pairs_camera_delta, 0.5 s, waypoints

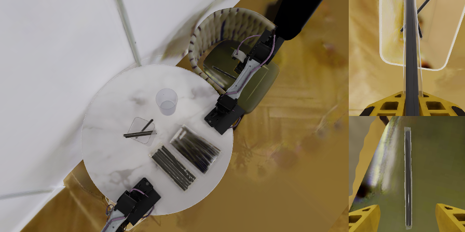R 398 -314 1330, -37 3 93, 51 -83 23, 56. L -307 635 1290, -3 28 96, 72 -67 21, 9. Camera 1112, 0 -25 -97

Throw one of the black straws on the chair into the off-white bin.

R: position x=+0 y=+0 z=+0 rotation rx=+0.2 ry=-0.1 rz=-0.2 grip=+1 | L: position x=+14 y=-9 z=+12 rotation rx=+2.3 ry=+1.5 rz=-0.9 grip=-5
